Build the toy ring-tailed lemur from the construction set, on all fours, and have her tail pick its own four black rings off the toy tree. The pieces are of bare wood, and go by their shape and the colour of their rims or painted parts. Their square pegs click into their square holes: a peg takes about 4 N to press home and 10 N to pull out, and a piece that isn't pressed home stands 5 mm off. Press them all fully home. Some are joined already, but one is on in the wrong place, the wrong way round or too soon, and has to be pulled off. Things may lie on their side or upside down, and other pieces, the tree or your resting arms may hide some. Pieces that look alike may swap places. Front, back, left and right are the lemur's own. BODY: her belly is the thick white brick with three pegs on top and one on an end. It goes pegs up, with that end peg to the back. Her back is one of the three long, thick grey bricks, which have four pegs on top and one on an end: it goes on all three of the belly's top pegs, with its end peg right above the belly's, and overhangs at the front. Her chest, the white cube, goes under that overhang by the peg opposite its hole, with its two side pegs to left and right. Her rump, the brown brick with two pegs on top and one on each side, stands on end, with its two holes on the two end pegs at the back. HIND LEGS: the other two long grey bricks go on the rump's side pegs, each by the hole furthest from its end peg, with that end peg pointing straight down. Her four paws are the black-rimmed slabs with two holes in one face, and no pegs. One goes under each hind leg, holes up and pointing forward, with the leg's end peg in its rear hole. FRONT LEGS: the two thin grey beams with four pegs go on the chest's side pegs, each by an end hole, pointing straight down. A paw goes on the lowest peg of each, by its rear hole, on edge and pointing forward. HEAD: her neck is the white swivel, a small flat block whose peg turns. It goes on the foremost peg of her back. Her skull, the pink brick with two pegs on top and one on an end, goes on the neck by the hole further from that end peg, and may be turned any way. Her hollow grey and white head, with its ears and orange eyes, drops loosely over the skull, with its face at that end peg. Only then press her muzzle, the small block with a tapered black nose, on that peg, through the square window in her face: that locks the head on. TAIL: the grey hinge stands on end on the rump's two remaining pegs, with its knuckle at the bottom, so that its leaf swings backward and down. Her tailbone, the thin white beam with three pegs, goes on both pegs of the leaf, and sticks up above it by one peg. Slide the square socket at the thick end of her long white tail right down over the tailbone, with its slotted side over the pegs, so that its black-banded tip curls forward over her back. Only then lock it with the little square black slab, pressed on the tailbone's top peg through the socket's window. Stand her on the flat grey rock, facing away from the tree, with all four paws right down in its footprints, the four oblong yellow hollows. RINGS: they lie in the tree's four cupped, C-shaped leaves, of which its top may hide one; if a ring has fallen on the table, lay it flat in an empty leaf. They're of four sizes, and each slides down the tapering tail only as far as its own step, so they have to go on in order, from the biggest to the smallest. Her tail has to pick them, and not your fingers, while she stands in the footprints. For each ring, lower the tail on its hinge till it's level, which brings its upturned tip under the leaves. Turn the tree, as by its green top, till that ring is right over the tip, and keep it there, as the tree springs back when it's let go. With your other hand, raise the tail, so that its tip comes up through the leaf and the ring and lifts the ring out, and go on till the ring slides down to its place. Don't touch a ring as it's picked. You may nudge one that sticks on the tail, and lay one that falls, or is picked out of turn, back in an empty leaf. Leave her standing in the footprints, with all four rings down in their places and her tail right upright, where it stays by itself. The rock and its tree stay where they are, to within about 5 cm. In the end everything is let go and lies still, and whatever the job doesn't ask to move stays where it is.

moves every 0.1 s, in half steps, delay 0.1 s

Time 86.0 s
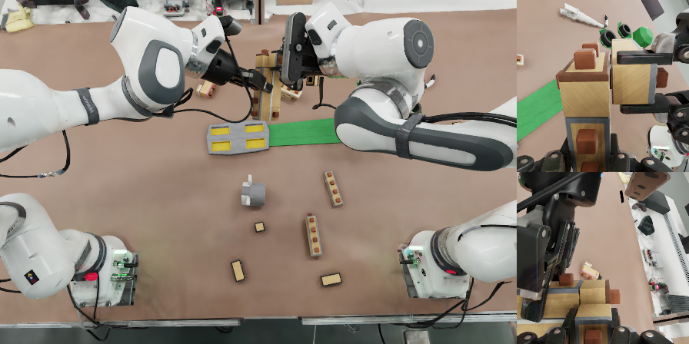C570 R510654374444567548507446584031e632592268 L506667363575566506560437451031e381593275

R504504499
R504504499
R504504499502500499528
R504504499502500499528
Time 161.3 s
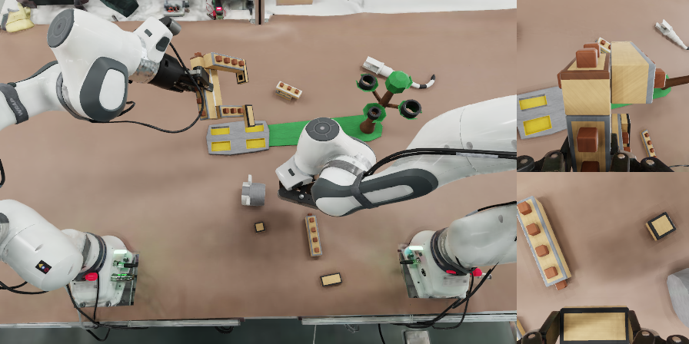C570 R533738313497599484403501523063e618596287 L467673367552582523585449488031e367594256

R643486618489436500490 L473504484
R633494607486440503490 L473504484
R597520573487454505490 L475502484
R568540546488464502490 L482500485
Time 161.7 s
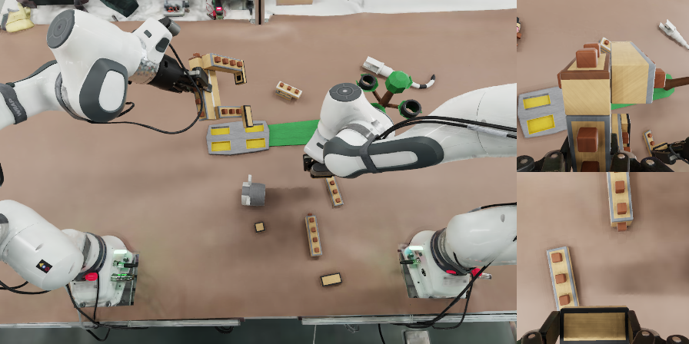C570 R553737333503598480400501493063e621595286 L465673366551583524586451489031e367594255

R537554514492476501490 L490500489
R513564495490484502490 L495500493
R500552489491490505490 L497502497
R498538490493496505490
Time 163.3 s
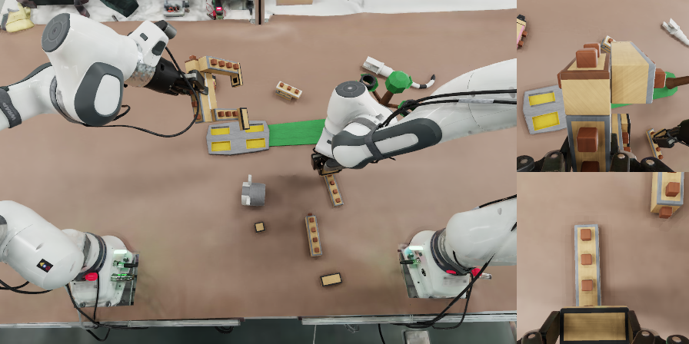C570 R559747337505597477402500479063e623598299 L463673365550583524587451489031e366595252

R496520495
R496518495
R494520494500498500490
R494520494
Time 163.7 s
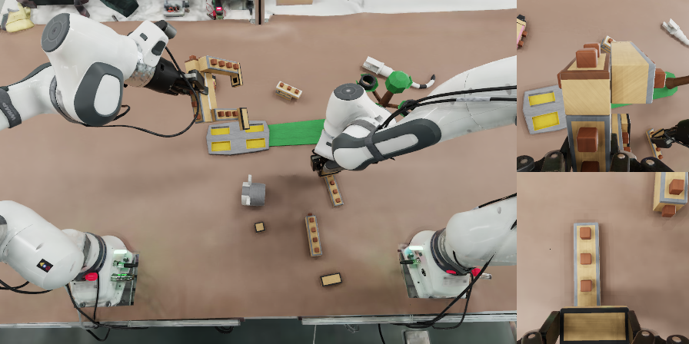C570 R559749337505597478403500478063e623599301 L463673365550583524587451489031e366595252

R494516496
R494512496
R495508498
R496504499
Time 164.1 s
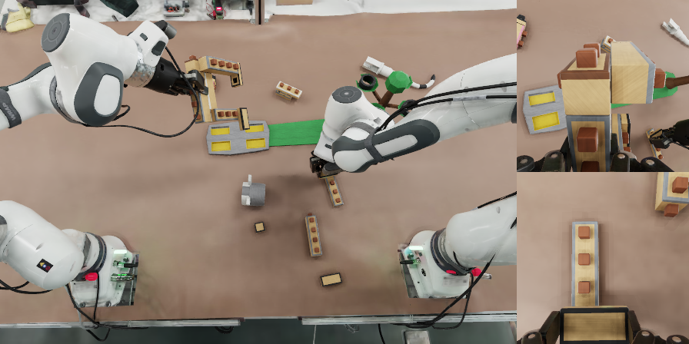C570 R559751336506597478403500476063e623600303 L463673365550583524587451489031e366595252

R496504499
R496502499
R496502499
R495502498
R495502498
R495506498503500501490
R496512499
R497512497
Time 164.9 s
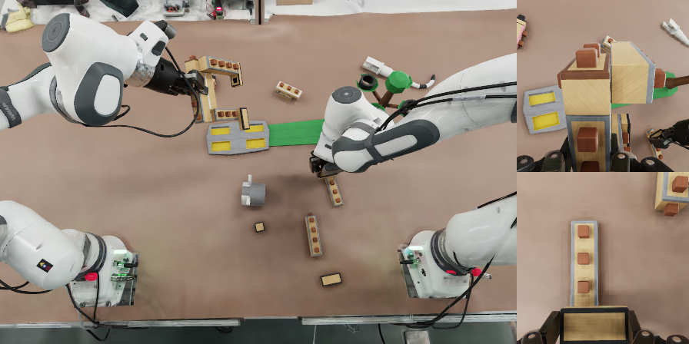C570 R558751337505598479403500476063e623600303 L463673365550583524587451489031e366595252

R501510496
R500508494
R502506495
R501506496
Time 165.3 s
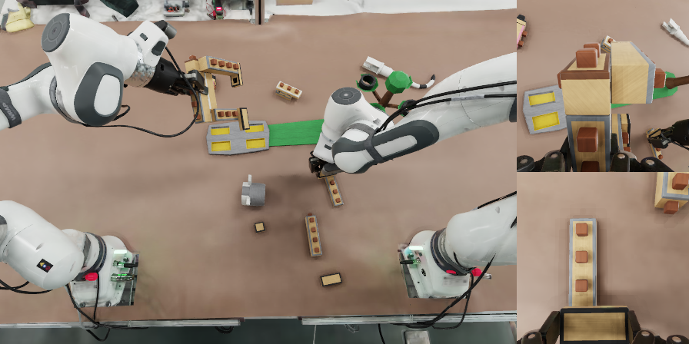C570 R558751337505598479403500476063e623600304 L463673365550583524587451489031e366595252

R501506496
R501506496
R501506496
R502508495
R502510495
R502508495
R503506497
R503504497
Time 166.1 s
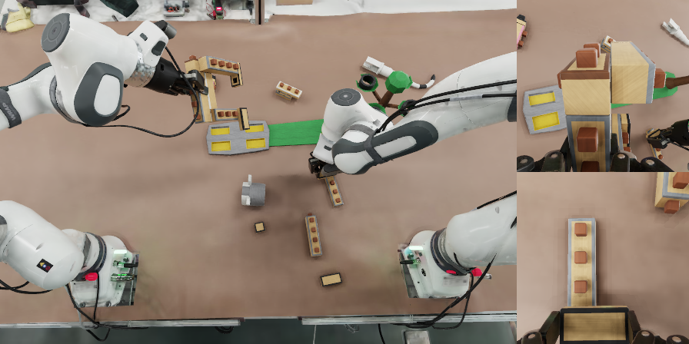C570 R558752337505598479403500476063e622601305 L463673365550583524587451489031e366595252

R501504497
R501502497
hold
hold
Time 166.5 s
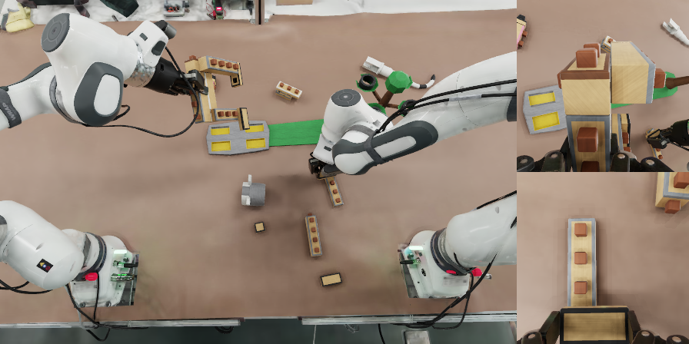C570 R558753336505598479403500476063e622601305 L463673365550583524587451489031e366595252

hold
R502502499503502501490
R502504499
R504502499
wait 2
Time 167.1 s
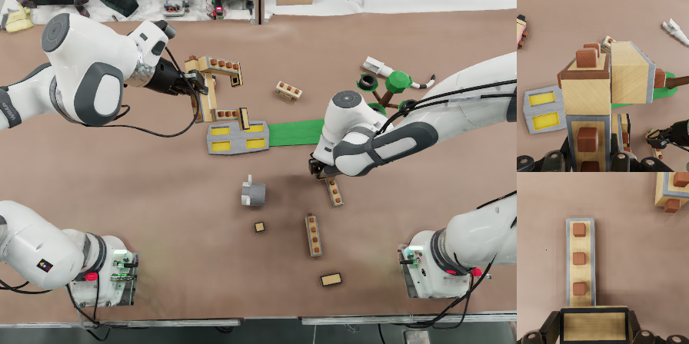C570 R558753336504598480403499477063e622601305 L463673365550583524587451489031e366595252

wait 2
R503500501
hold
R503502501
R503504501
R500506500
R500506500
R499506498
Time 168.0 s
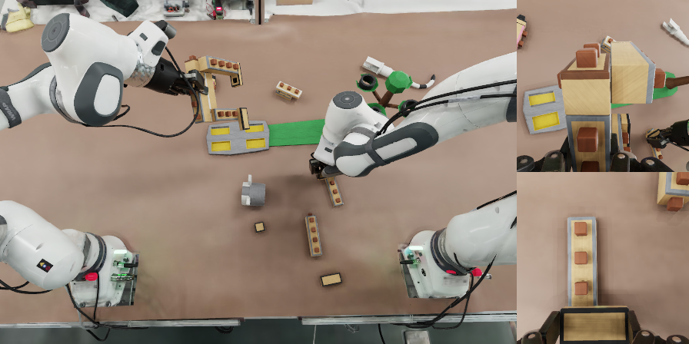C570 R559754336504598480403500477063e622601305 L463673365550583524587451489031e366595252

R497504499
R497504499
R497504499
R497504499
R497504499
R497504499
R497504499
R497496499
R497488497
R497482497
R497474497
R497466497
R498460501
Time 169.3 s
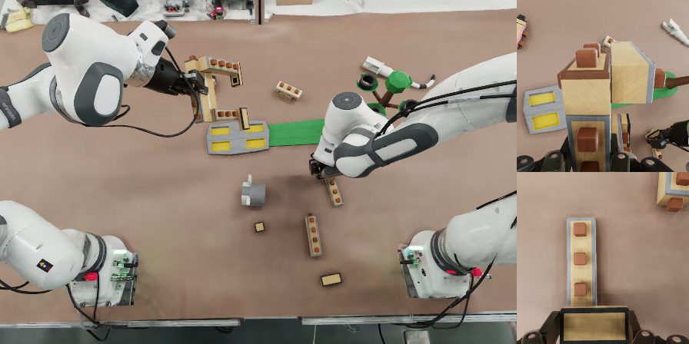C570 R558754336504598480403500477063e622601305 L463673365550583524587451489031e366595252

R503462503
R508468504
R510472503
R509478501
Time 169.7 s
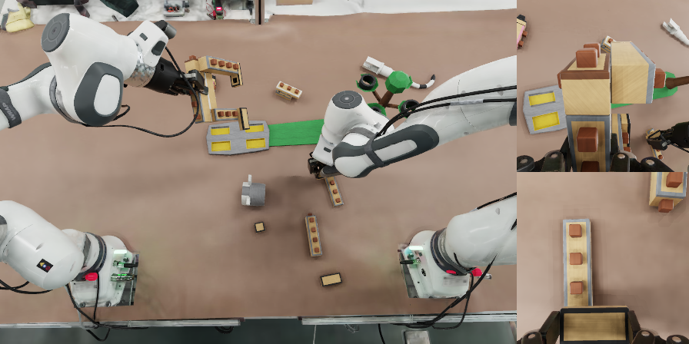C570 R557752336504598481402500479063e622600303 L463673365550583524587451489031e366595252

R510480498
R508480499
R508480499
R508480499
R508480499
R508480499
R507482502
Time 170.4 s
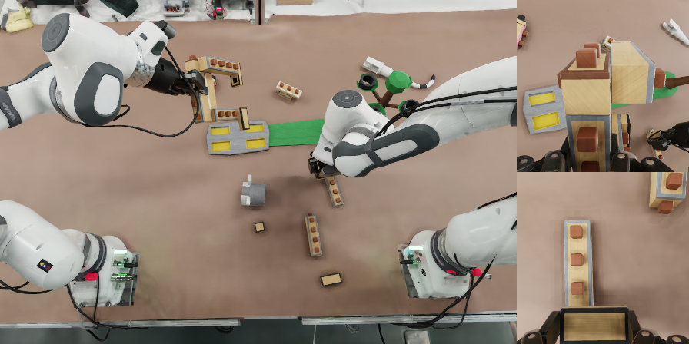C570 R557751336504598481402500478063e622600302 L463673365550583524587451489031e366595252

R505486502
R503490501
R500496500
hold
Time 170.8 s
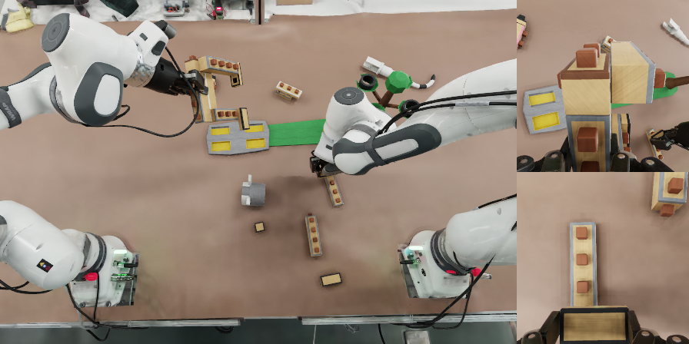C570 R558749336504598480403500477063e622599300 L463673365550583524587451489031e366595252

hold
hold
hold
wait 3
R499506498
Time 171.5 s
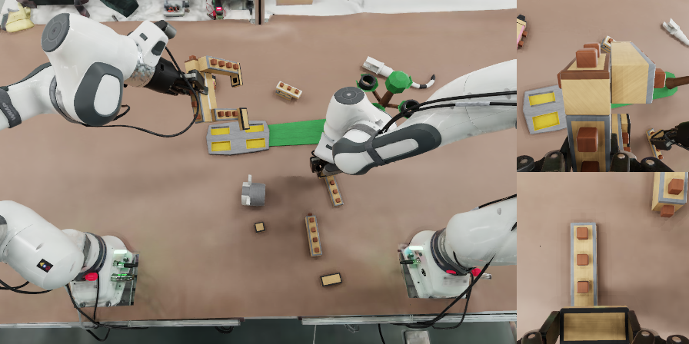C570 R558749336504598480403500477063e622599300 L463673365550583524587451489031e366595252

R500512500
R500514500
R500514500
R500514500
R500514500
R500514500
R500514500
R497514499
R496512499
R493508498
R492504501
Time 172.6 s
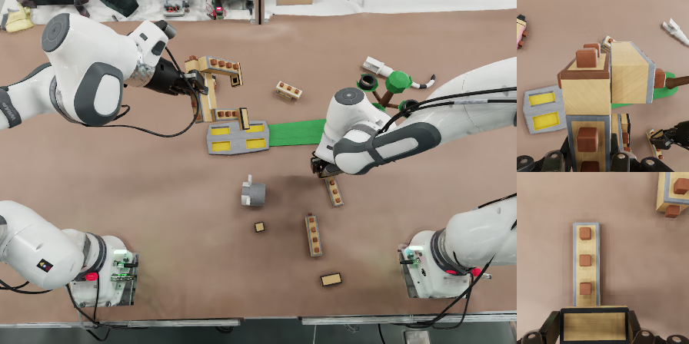C570 R559750336505598479403500476063e623599301 L463673365550583524587451489031e366595252

R492500501
R492500503
R492498503
R492504503
R492508503
R492508501
R491508499
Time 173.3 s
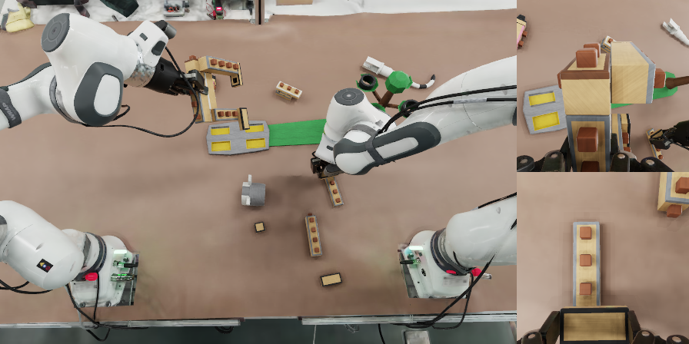C570 R559751336505598479403500476063e623600302 L463673365550583524587451489031e366595252

R491506499
R491502499
R492502501
R492500501
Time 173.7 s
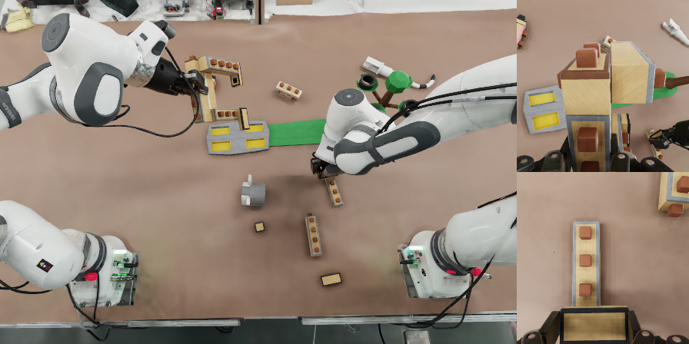C570 R559752336505598479403499476063e623600303 L463673365550583524587451489031e366595252

R490500502
R490500502
R487504500504502499490
R485506499
R483506500
R483504500
R486502503
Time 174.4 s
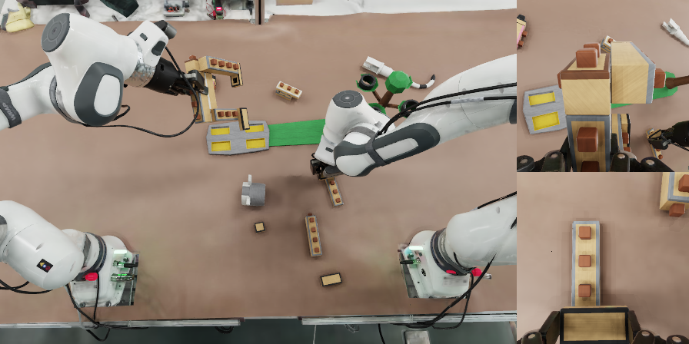C570 R559753336505598480403500476063e623600304 L463673365550583524587451489031e366595252

R487500505
R487498505
R486498503
R486498503
R486498503
R484500504
R484502504
R486502503
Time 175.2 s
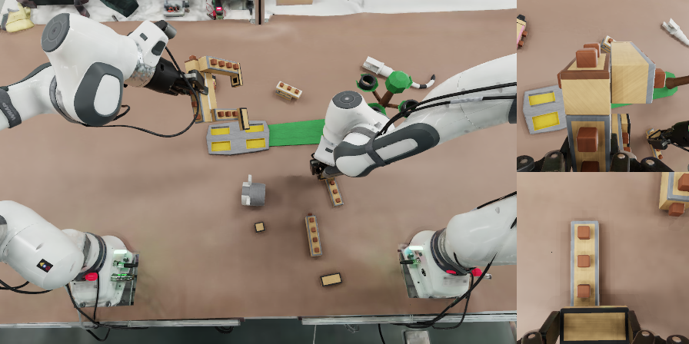C570 R559753336505598480403500476063e622600304 L463673365550583524587451489031e366595252

R489502504
R489500504
R489500504
R491500503
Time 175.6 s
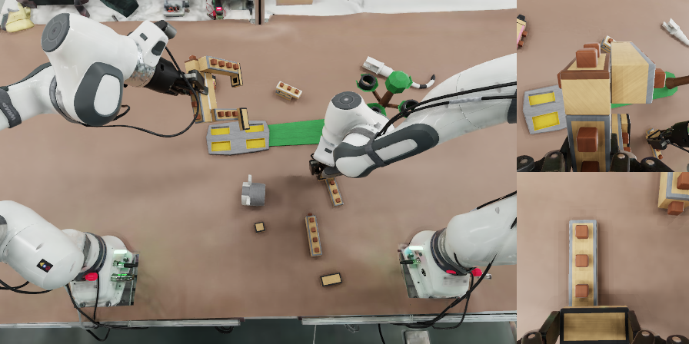C570 R559753336505598480403500476063e622601304 L463673365550583524587451489031e366595252

R491500503
R492498503
R492498503
R492500501
R492502501
R492504503
R492506503
R492506503
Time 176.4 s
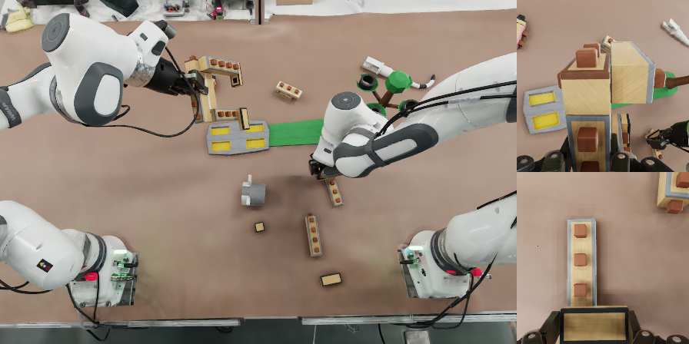C570 R558754336505598480403500476063e622601305 L463673365550583524587451489031e366595252

R492506501
R492504501
R492502501
R492500501
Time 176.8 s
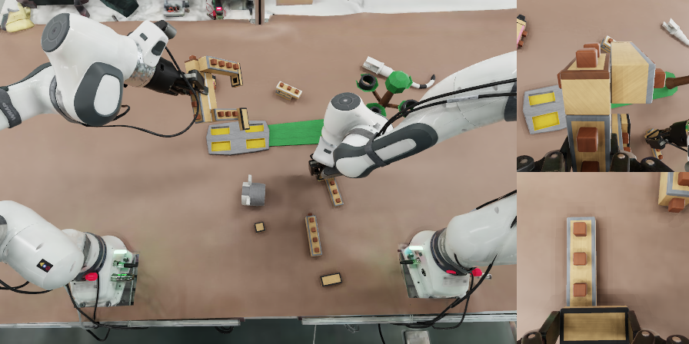C570 R558755336505598480403500476063e622601306 L463673365550583524587451489031e366595252

R492498503
R492498503
R496498501
hold
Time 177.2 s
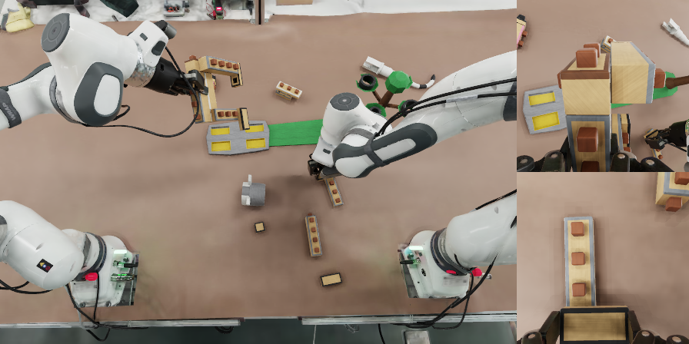C570 R558754336505598480403500477063e622602306 L463673365550583524587451489031e366595252

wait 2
R500508500500498500490
R499518498498496501490
R499520496
R498518494
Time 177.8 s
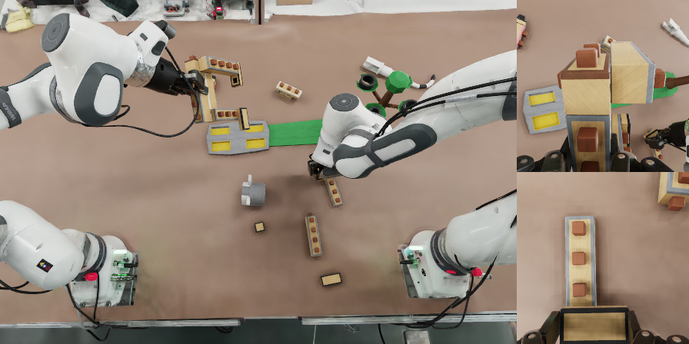C570 R558755336505598481403501476063e622602307 L463673365550583524587451489031e366595252

R497514492496498501490
R499516492
R498518490494500502490
R498522488494500502490
R498522488494500502490
R498522488494500502490
R498522488494498502490
R498522488494498502490
R497516492
R496510495496500501490
R497504497
R496498499498498501490
R496498499
R496498499
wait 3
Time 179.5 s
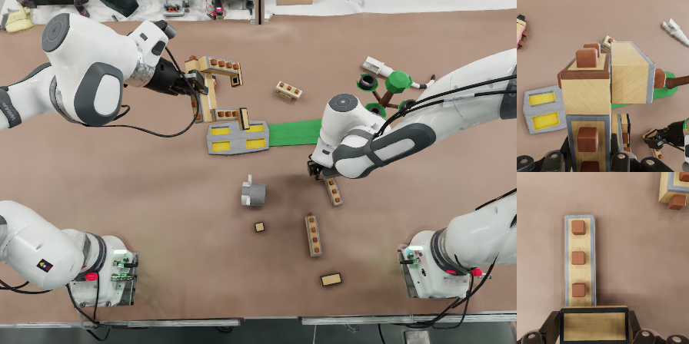C570 R558756336505598481403500475063e622602308 L463673365550583524587451489031e366595252

hold
hold
R501500497498498501523
R501500497498500501523
